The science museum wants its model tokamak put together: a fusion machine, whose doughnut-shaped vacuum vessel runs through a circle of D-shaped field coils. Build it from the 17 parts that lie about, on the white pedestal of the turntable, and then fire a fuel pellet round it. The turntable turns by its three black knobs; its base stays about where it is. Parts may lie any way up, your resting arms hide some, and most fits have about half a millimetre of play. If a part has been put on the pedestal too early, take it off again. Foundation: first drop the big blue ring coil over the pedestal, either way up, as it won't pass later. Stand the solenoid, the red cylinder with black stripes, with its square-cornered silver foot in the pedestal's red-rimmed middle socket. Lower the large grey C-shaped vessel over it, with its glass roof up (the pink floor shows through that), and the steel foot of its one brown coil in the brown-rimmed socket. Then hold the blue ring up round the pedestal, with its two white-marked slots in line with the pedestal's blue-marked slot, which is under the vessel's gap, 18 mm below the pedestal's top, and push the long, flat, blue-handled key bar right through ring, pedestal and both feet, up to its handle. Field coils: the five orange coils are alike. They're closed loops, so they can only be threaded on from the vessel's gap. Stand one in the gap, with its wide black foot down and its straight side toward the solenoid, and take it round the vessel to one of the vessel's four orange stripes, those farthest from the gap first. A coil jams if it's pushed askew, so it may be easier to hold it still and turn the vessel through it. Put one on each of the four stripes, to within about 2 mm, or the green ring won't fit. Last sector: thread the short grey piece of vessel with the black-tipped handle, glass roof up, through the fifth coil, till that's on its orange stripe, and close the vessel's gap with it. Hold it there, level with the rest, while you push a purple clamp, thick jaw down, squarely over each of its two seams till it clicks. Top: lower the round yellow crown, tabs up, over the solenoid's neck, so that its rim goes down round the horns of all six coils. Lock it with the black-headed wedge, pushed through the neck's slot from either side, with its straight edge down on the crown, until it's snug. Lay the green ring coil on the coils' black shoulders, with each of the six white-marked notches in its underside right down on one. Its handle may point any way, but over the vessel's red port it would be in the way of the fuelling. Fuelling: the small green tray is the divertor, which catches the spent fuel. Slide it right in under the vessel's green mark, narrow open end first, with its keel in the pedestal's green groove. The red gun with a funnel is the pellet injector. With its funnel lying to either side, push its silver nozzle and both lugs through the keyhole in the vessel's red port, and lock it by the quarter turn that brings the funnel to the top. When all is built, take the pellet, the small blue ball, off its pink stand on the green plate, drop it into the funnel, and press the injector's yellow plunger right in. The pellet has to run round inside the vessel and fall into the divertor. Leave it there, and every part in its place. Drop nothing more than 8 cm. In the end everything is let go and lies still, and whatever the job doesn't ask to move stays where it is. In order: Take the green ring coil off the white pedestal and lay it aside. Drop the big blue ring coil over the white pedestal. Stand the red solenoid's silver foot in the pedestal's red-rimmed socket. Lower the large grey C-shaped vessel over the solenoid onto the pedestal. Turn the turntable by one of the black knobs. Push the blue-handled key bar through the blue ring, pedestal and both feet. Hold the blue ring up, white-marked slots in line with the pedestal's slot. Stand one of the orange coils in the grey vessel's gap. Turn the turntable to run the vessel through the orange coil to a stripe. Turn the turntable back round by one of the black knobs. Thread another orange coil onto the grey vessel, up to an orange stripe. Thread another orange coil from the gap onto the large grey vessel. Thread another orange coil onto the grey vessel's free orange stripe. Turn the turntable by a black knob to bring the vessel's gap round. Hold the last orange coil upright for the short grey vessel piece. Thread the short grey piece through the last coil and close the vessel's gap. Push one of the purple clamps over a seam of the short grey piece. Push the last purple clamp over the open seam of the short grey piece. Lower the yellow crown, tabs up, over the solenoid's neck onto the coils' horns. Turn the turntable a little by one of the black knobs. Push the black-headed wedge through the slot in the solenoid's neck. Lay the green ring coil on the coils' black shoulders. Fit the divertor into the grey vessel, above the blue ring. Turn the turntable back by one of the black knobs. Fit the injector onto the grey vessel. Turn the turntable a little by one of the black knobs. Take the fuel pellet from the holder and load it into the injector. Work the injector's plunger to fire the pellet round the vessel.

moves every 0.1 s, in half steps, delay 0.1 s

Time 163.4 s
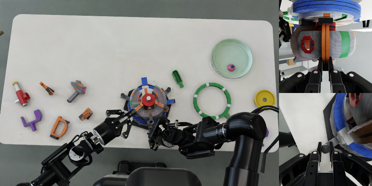C578 R509831279459589520455499411018e577726273 L493800297576526559438501579012e401765217

R496500494
R496500494
R498500494
R498500496
R498500496
R498500496
R498500496 L498500502
R498500496
R498500496 L498502502
R498500496
R498500496
R498500496
R500500496
R500500496
R500500496
R500500496
R500500496
R500500496
R500500496 L500500502
R500500496 L500500502500498500514
R500500496 L500500500500498500509
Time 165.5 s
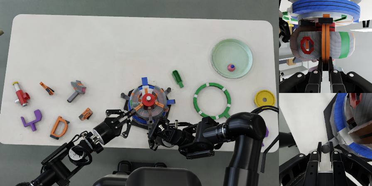C578 R509831279459589520455499411018e577726273 L493801297576526560438501579013e401765217

R500500496 L500500498500500500506
R500500496
R500500496
R500500496
R500500496 L487496489
R500500496 L473492479
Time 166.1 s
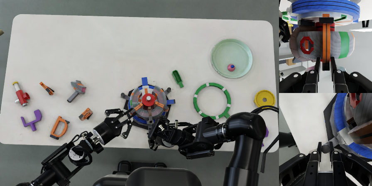C578 R509831279459589520455499411018e577726273 L492800297576525560438501578021e400765217

R500500496 L467492474
R500500496 L467492474
R500500496 L459500476496500502500
R500500496 L451508478494498504500
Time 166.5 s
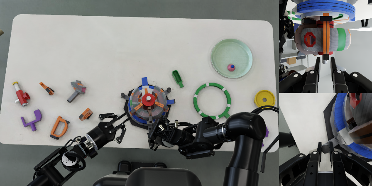C578 R509831279459589520455499411018e577726273 L486798292576525560438501578021e396759213

R500500496 L441520481492498504500
R500500496 L435526481488500505500
R500500496 L429534483488498509500
R500500496 L455522490494498506500
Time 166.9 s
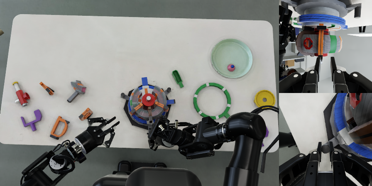C578 R509831279459589520455499411018e577726273 L475801288575531559437504578021e391751210

R500500496 L453522490492498506507
R500500496 L439522491492498504507
R500500496 L428530492492496508505
R500500496 L454520494494498506500
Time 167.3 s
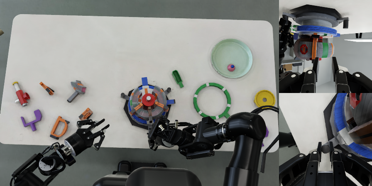C578 R509831279459589520455499411018e577726273 L464806287573536558436506576027e387745209

R500500496 L452514496494498506500
R500500496 L438514497494496506500
R500500496 L424520496494496508500
R500500496 L452514496496498506500
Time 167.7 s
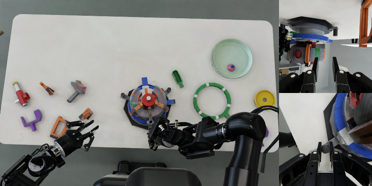C578 R509831279459589520455499411018e577726273 L451809285570542558434506575028e385739209

R500500496 L450512500498496508500
R500500496 L444508503498496508500
R500500496 L440510501496496508500
R500500496 L452506500498498506500
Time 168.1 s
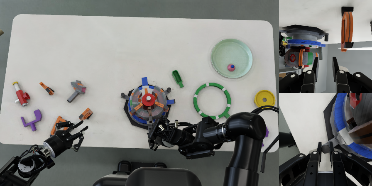C578 R509831279459589520455499411018e577726273 L441811286566546559432504573028e384735209

R500500496 L468506502
R500500496 L478510509498498504500e497496512
R500500496 L485512513e499502514
R500500496 L487510517500498504500
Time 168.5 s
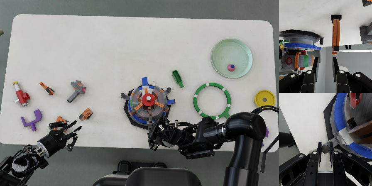C578 R509831279459589520455499411018e577726273 L436812286565548559431503573028e383734210

R500500496 L491510514
R500500496 L492510510
R500500496 L490510508500500502500
R500500496 L490510510
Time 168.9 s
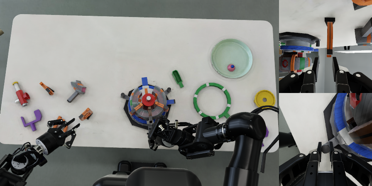C578 R509831279459589520455499411018e577726273 L434814289563549560431502572028e384735211

R500500496 L492510508500500504500
R500500496 L496506506
R500500496
R500500496
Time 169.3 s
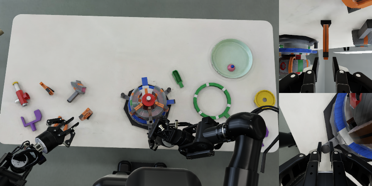C578 R509831279459589520455499411018e577726273 L433815290563550560431500572028e384737212

R500500496
R500500496
R500500496
R500500496
R500500496
R500500496 L508508508
R500500496 L519516517
R512502497 L523514523
R524502501 L521512521
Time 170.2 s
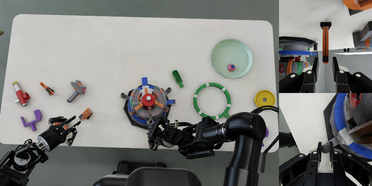C578 R509831279459589520455499411018e578725273 L436818293562550560431501572028e385740213

R547502510 L517510517
R565502519 L513508513
R572502533 L506502508
R568502541
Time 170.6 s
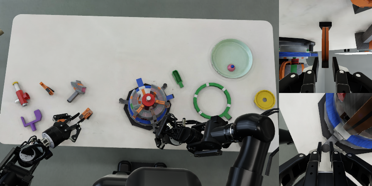C578 R517831281458589518456498410018e582723272 L438820295562550560431500572028e386743214

R565502551 L502500500500498500472
R563502559504504496500 L502500500500498500472
R555500569504506496500 L502500498500500498485
R546500576504506498500 L500500498500500500488
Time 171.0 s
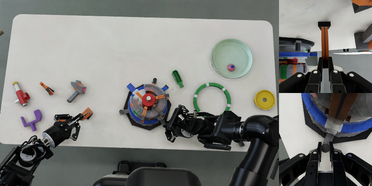C578 R528831289458589517455496411018e587720270 L438820295562550560430501572013e386743214

R538498580506504498500 L500500500500500500488e496492508
R530498581506502498500 L500500500500500500488e496492510
R518498579
R508498576504502500500
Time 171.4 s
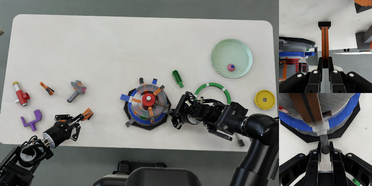C578 R534831304460590518454498411019e587720270 L439820295562550560430501572013e386743215

R500498550
R496498538 L498494500
R492498536 L500490500
R492498538 L502490500
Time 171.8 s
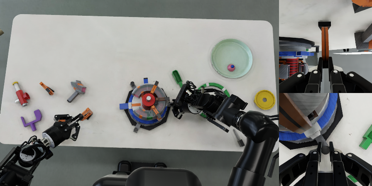C578 R534831312460589520453498412019e584723271 L438819295562550560430500572013e385742215

R491498530 L502492500
R493498522 L500492500
R495498512 L500488500
R496498506 L500486500
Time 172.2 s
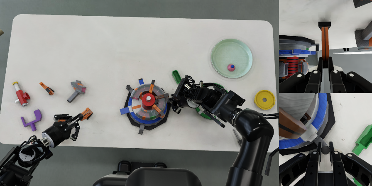C578 R533831317460589520454499411019e581724272 L438817295562550560430500572013e385740215

R498498502 L502484500
R498498502 L502484500
R498498502 L500484500
L500490500
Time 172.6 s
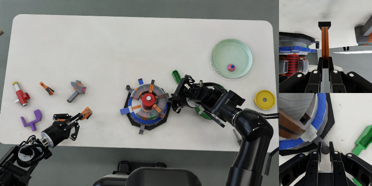C578 R533831317460589520453499411019e581724272 L438814295562550560430500572012e384738215

L500496500
L502498498
hold
hold
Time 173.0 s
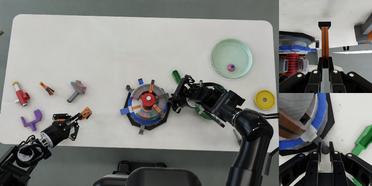C578 R533831317460589520453499412019e581724272 L438814295562550560430500572012e384737215

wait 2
L514482503500502498490
L526466507500504498490
L545460510500508498490
L559462509500512498490
